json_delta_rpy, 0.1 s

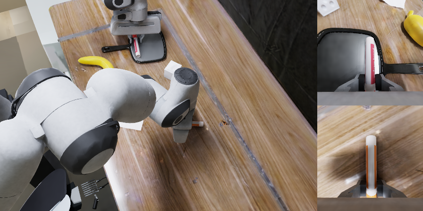R 604 -54 15, -1 0 -100, -46 -89 0, 18. L 601 362 21, -16 -23 -96, -96 24 11, 17. Camera 318 -509 1042, 21 46 -86, 92 -40 0

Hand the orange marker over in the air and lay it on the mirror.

{"right": {"rotation": {"roll": 0.1, "pitch": 0.1, "yaw": 0.0}, "grip": 0.00}, "left": {"rotation": {"roll": -0.2, "pitch": 0.0, "yaw": -0.1}, "grip": 0.42}}
